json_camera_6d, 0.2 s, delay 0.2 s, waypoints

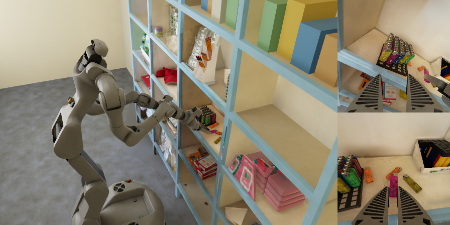R 260 123 1994, 74 43 52, 27 52 -81, 22. L 115 40 2084, 82 36 44, 48 -1 -88, 66. Base. Camera 1269, 0 -83 -56
{"right": {"position": [0.260, 0.123, 1.994], "rotation": [0.617, -0.738, -0.275, 0.265, 0.524, -0.809], "gripper": 0.022}, "left": {"position": [0.115, 0.040, 2.084], "rotation": [0.315, -0.933, 0.177, 0.477, -0.006, -0.879], "gripper": 0.066}, "base": [0.000, 0.000, 0.000]}

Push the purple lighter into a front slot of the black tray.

{"right": {"position": [0.260, 0.124, 1.985], "rotation": [0.565, -0.801, -0.199, 0.386, 0.470, -0.794], "gripper": 0.012}, "left": {"position": [0.126, 0.045, 2.070], "rotation": [0.315, -0.933, 0.177, 0.477, -0.006, -0.879], "gripper": 0.068}, "base": [-0.001, 0.000, 0.000]}
